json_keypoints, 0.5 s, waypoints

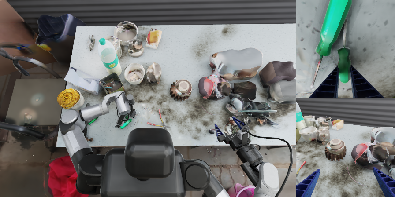R 242 -427 258, 90 34 -27, 36 -93 2, 103. L 351 122 16, 0 0 -100, 42 91 0, 22. Camera 52 -25 1171, 33 1 -94, 0 -100 -1
{"right": {"points": [134.3, -468.3, 290.7, 220.0, -369.6, 257.3, 264.6, -484.6, 259.4]}, "left": {"points": [351.3, 121.2, 136.0, 359.8, 140.7, 16.0, 342.0, 102.3, 16.0]}}

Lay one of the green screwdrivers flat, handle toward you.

{"left": {"points": [351.9, 120.6, 178.5, 355.6, 130.1, 58.5, 347.2, 112.0, 58.5]}}
